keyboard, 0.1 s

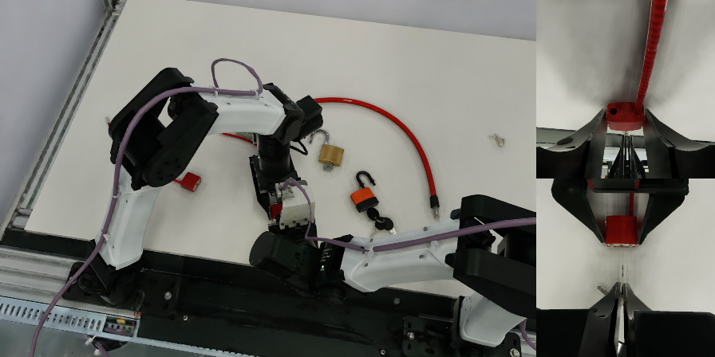R 43 834 339, -17 59 79, 98 0 21, 1. L 27 855 407, 3 98 -18, 98 1 20, 34. Camera 867, 1 87 49, 100 -1 0

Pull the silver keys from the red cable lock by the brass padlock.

R> r2 s1 x1 L> x34
